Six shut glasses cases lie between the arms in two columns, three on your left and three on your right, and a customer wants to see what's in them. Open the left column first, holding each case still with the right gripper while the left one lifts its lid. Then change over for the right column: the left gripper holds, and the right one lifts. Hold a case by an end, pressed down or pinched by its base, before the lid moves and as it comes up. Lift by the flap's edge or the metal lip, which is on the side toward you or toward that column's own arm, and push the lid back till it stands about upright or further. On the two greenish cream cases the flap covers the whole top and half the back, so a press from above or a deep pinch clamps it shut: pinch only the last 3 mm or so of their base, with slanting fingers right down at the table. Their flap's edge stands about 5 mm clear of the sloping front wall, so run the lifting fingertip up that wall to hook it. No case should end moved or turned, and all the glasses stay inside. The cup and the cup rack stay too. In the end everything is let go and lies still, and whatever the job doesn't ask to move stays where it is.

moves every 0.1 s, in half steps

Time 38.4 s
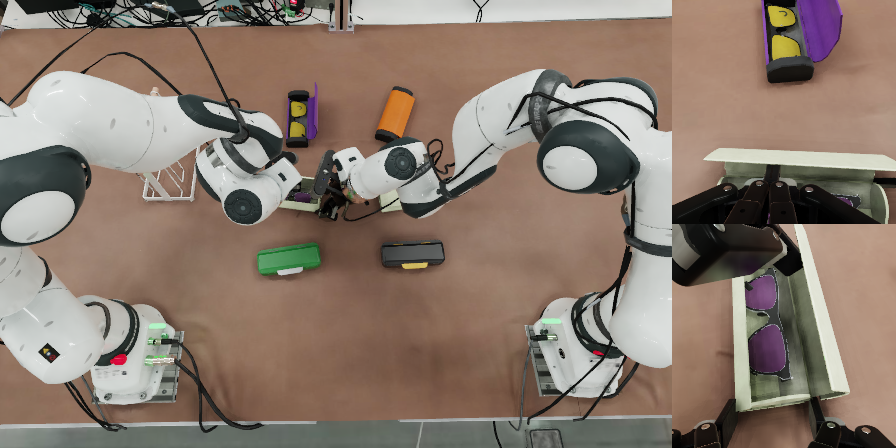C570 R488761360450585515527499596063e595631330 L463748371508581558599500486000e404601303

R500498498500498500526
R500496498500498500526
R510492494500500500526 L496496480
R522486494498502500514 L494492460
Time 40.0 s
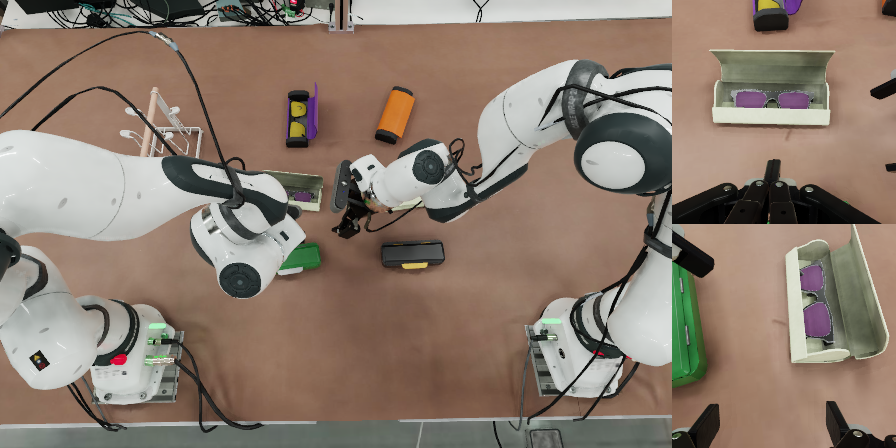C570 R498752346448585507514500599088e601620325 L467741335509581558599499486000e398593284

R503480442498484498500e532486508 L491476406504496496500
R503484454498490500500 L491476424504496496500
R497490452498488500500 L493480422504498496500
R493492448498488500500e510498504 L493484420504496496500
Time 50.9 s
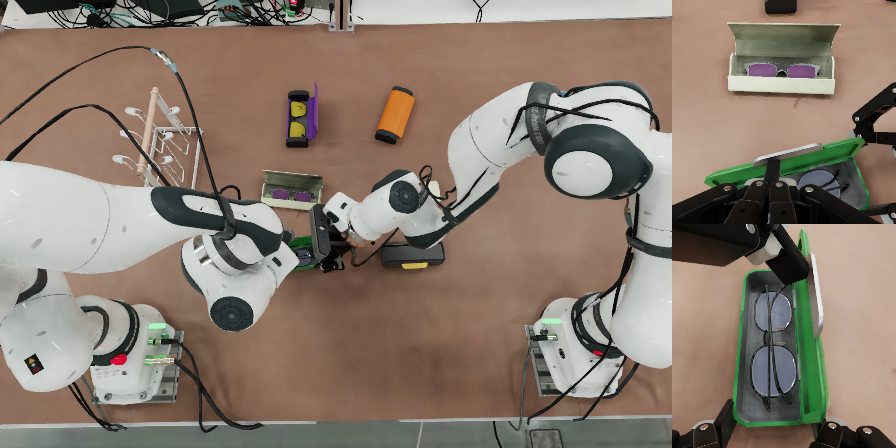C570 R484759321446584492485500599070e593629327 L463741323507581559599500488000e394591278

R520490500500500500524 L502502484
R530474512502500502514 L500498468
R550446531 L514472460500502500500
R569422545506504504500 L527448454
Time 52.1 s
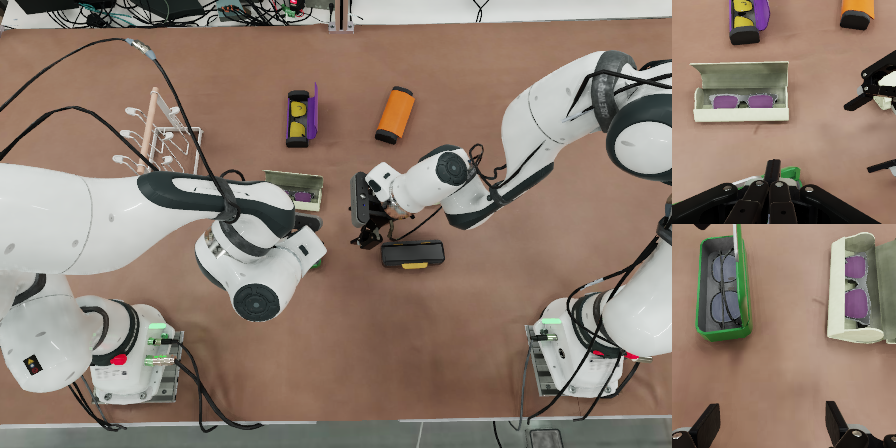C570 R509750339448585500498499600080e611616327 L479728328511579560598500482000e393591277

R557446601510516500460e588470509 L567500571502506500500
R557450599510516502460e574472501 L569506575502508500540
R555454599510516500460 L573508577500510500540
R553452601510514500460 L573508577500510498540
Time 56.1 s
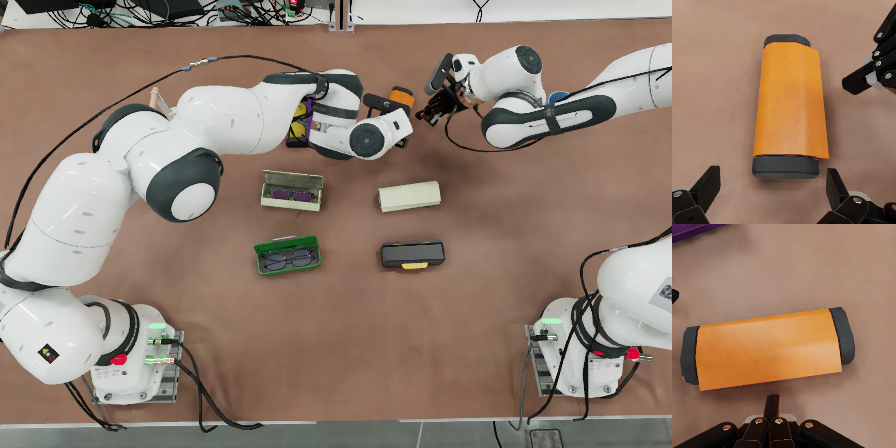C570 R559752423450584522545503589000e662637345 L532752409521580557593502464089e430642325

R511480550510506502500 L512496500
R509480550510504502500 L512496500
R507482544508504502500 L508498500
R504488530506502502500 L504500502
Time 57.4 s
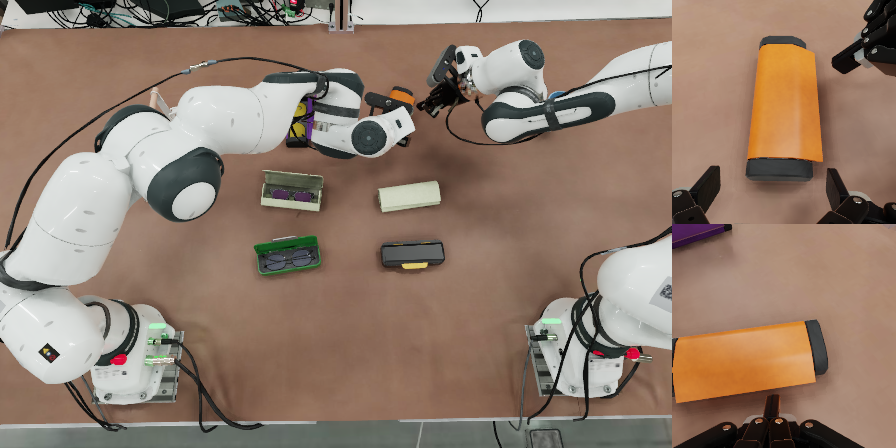C570 R560749430450582526546500589000e662638346 L534752409521580556593500464089e431643325

R502526496 L506526500
R502536496 L508536500
R498540496 L510542500500498500500
R496534498 L510536500
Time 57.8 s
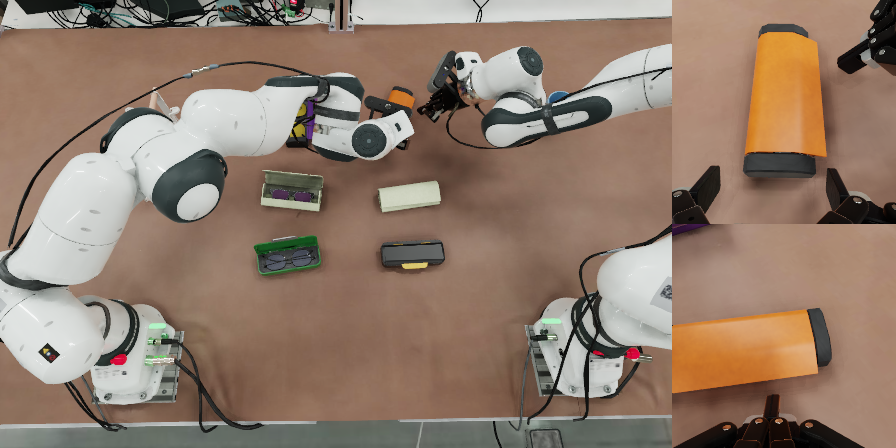C570 R561754429450582526545499589000e661640347 L534756409520581555593501464089e431646326

R494526502 L510526502
R494518504 L510516502
R496512504 L508508502
R496508504 L506504502502500498495
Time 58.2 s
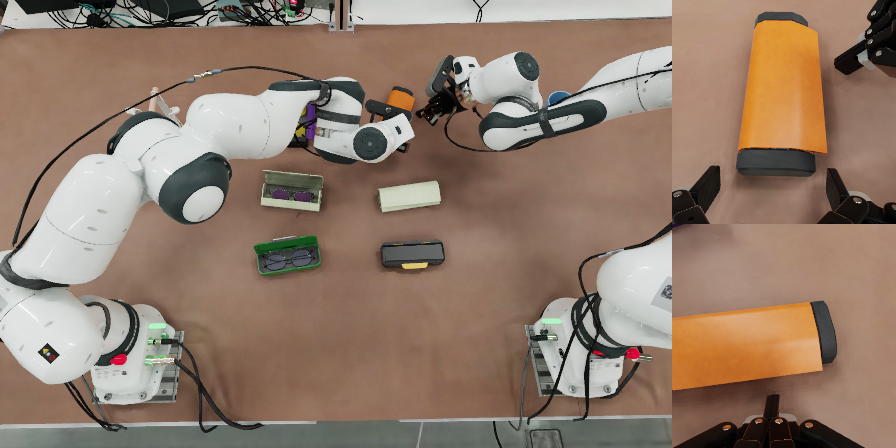C570 R560757429450582526545499589000e661642348 L534759409520581555594501465089e432649326

R498506502 L506500502502500498495
R496504502 L506500502502500498490
R496502502 L504500502502500498495
R494500504 L504500500502500498491
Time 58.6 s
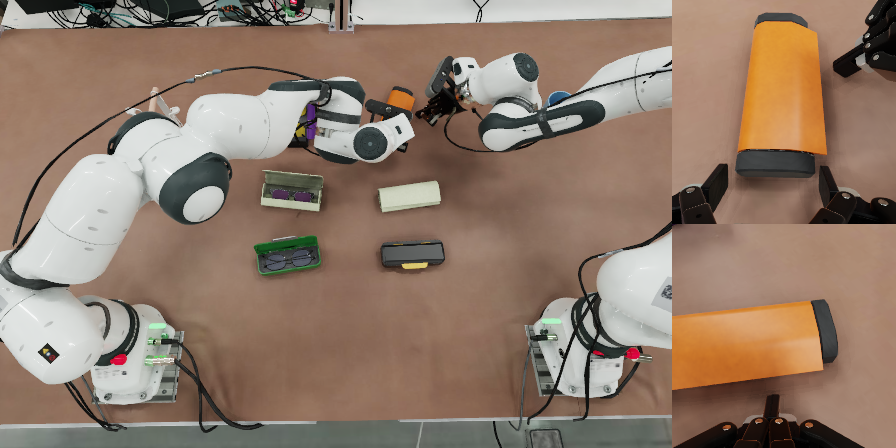C570 R560758429450582526545499589000e660643348 L535759409520581555594500465078e432649326

R494500504 L504500500
R494500504 L504500500
R496502502
R496502502 L502500502502498498484
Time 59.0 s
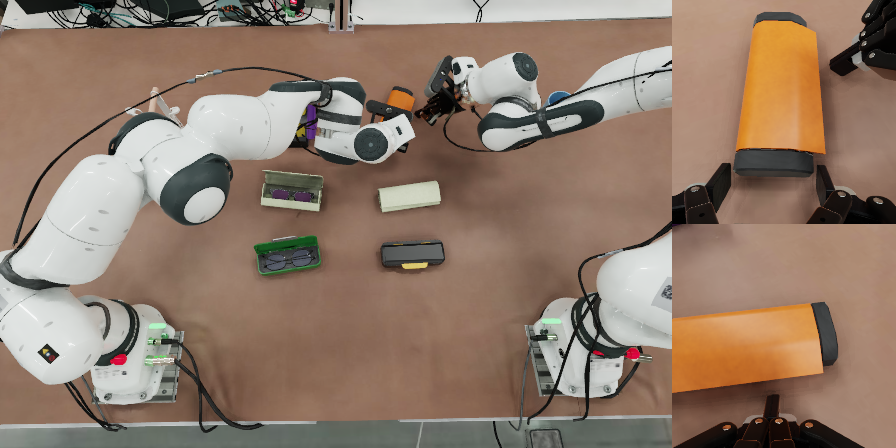C570 R559758429450582526545499589000e660643348 L535759409520581555594501465073e432649326

L502500502502500498484
L502500502502500500486
L500498502502500500494
L500498502502500500494
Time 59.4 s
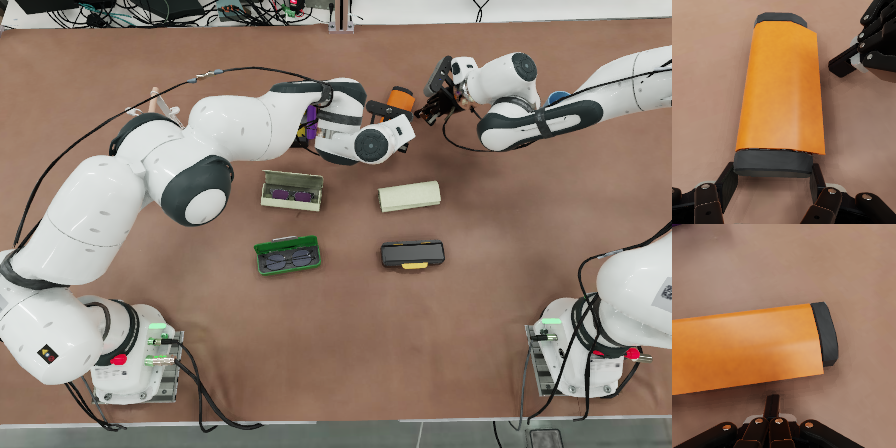C570 R559758430450582526546499589000e660643348 L535759409520581556594500465064e433649326

L500498502502500500494
hold
hold
hold
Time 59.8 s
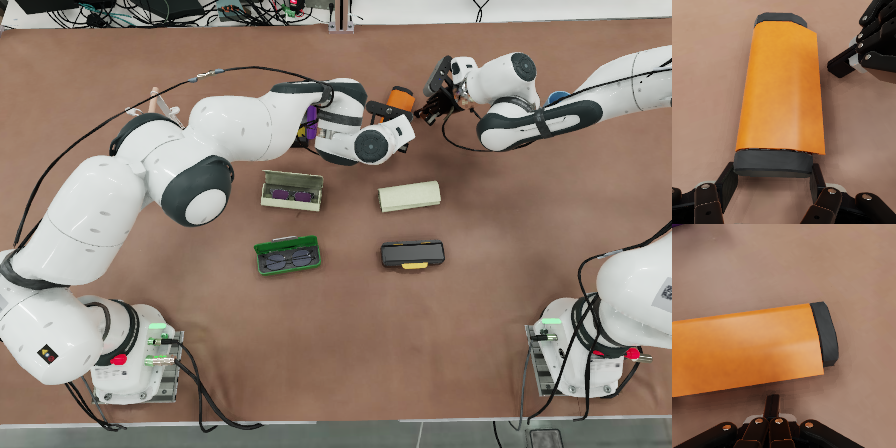C570 R559758430450582527546500589000e659643348 L535759409520580556594500465064e433649326

hold
R496500500
R492500502
R488500504
R486500506
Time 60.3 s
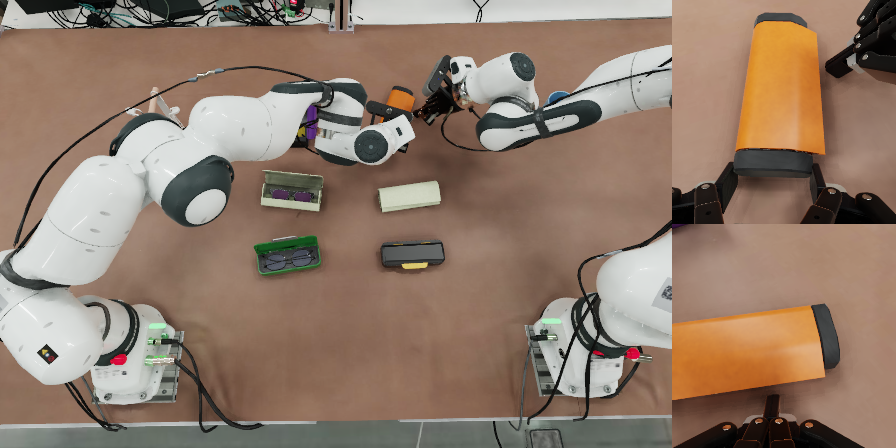C570 R558758430450582527546500589000e659643349 L535759409520580556594501465064e433649326

R484500506
R484500506
R488498506
R490494506
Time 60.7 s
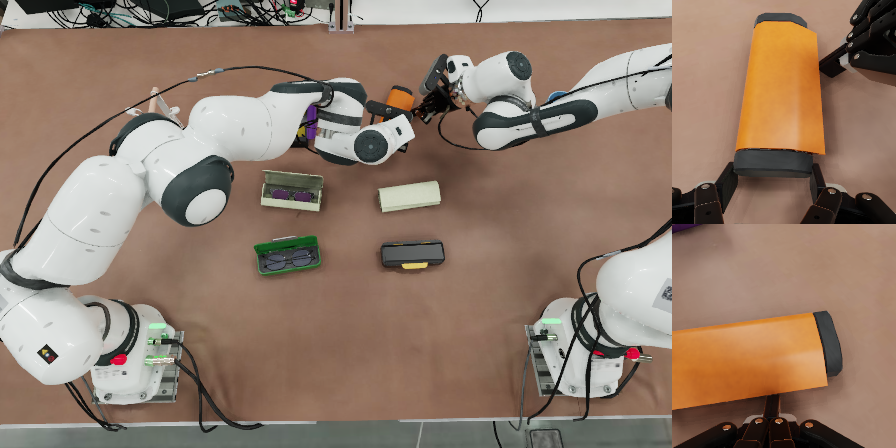C570 R556757431450582527546499589000e657643349 L535759409520580556594501466064e433649326

R490486504
R490480504 L504500496
R484462504 L504500494
R478446506 L504500494
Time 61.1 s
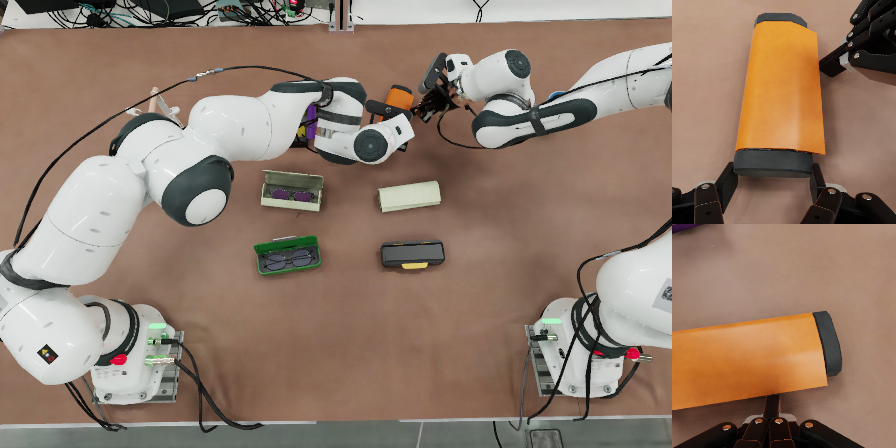C570 R556756431450582527546499589000e657643349 L534759410520580557594501466064e433649326

R466428510 L504500494
R456418511 L508500490
R440416515 L510500488
R432422515 L510500488
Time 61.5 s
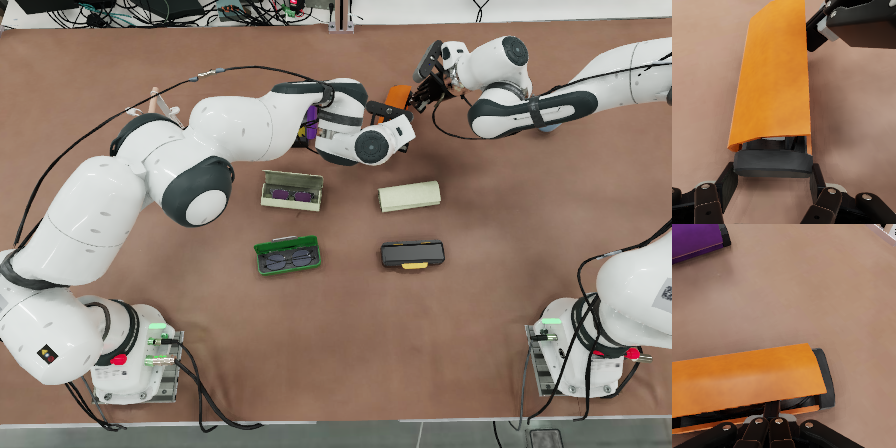C570 R549748434449581528546499589000e656642349 L536759408520580556594500466064e433649326

R450446509
R454464509 L490502510
R460476508 L486502514
R462480508 L488502514
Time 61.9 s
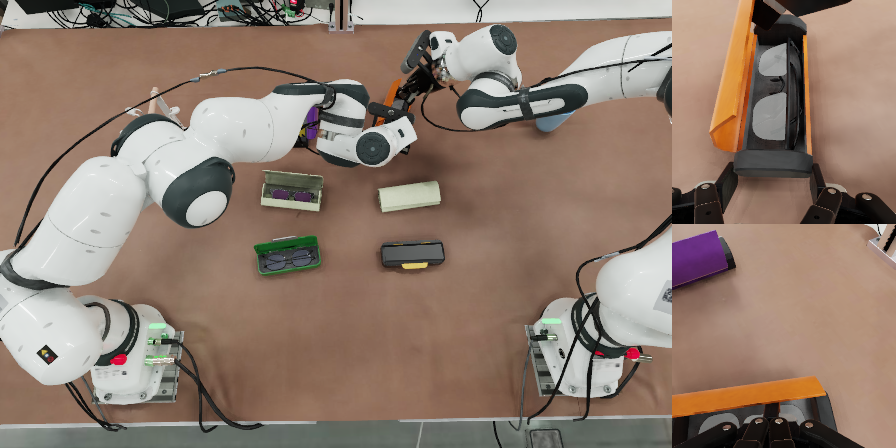C570 R542743437449582528546498589000e652642350 L536759408521580556594501465064e433649325

R466484508 L490502510
R470490508 L496502504
R474496506
R476500506 L502502496
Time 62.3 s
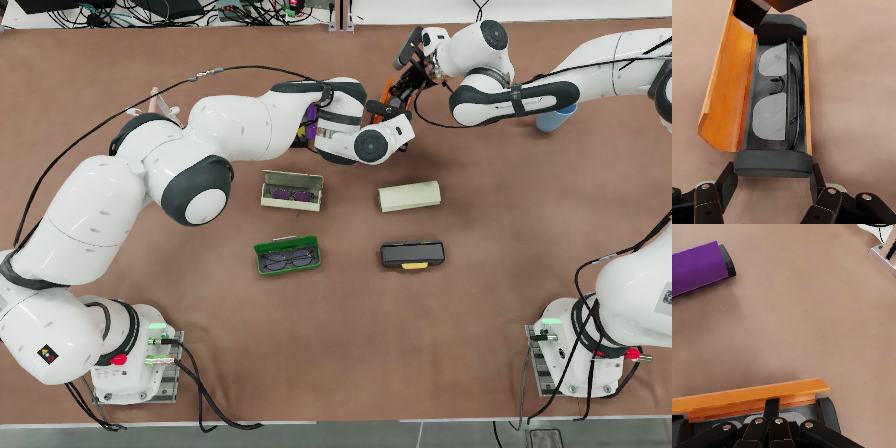C570 R538742438450582528546497589000e648642350 L535759410520580557594501465064e433649326

R476502506 L502502496
R476504506 L502500496
R476504506 L502500496
R480502504 L502500496
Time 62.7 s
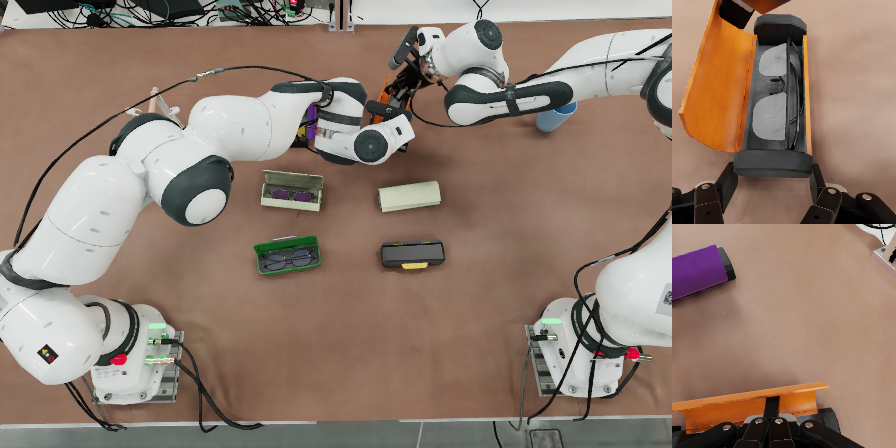C570 R535742439450582528546497589000e646643351 L535759409520580556594501465064e433649326

R486502502 L502500496
R490500500
R492498500
R494498498
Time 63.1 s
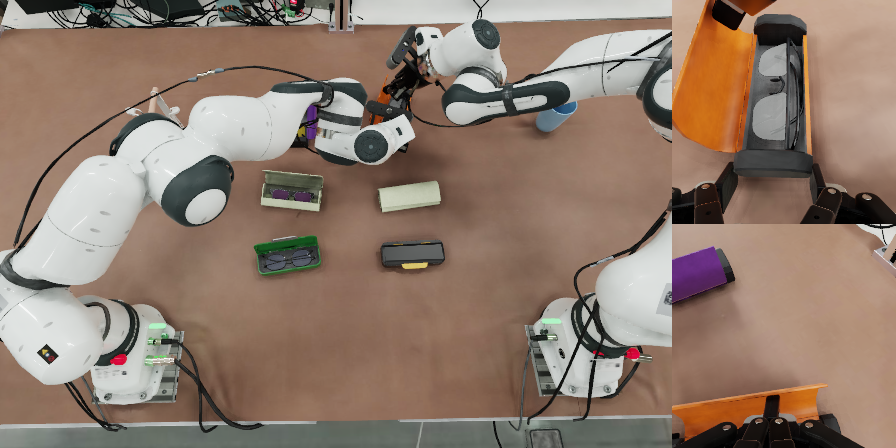C570 R534743439450582528547499588000e645644351 L535759409520580556594501465064e433649326

R494498498
R496498498
R496498498
hold
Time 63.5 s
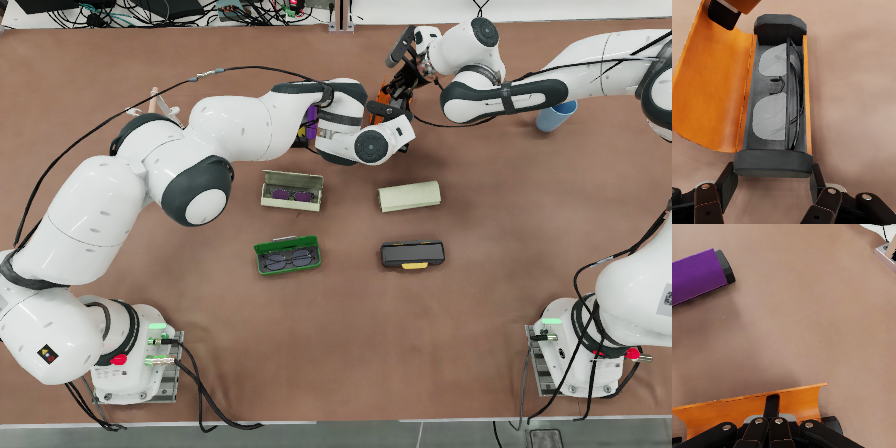C570 R534743439450583527547500588000e644644351 L535759409521580556594501465064e433649326

hold
hold
hold
L498498498498500500525
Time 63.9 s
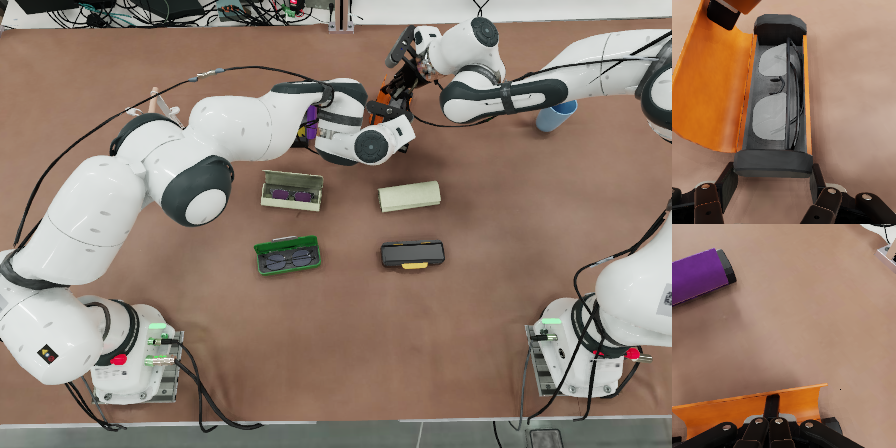C570 R534743439450582527546499589000e644644351 L535759409521580556594501465064e433649326

L498498498498500500525
R514496492 L494492488498500500525
R528494484 L488488480498500500512
R546484469500506498500 L480478466
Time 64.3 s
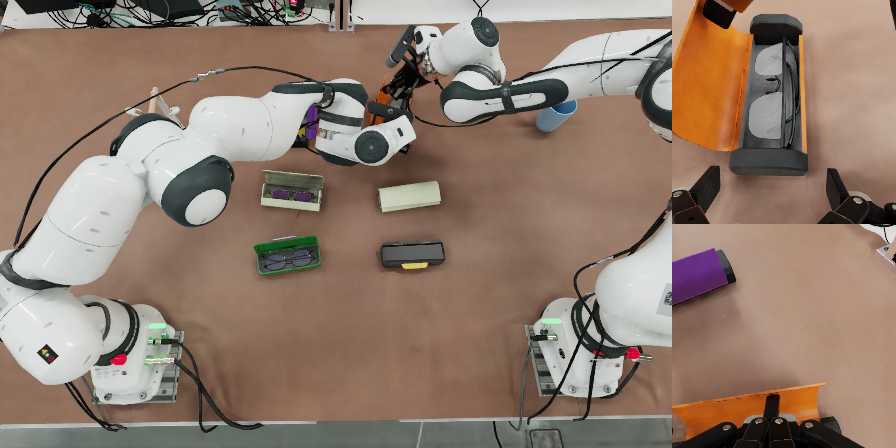C570 R534743439450582527547500588000e645643351 L536759408521580556593500464089e433649325

R563476453500514496500 L473472452
R571468431500524494500 L465464444
R577464415500530488500 L459458440500500500500
R579466405500534484500 L457454443500512496500
